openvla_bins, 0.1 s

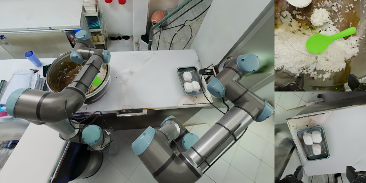R 427 -104 814, 3 0 100, -100 -9 3, 87. L -302 -190 1076, 9 46 88, -9 -88 47, 88. Camera 1090, 2 -47 -88

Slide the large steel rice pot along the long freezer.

128 128 128 128 128 128 254 129 130 132 128 128 128 255
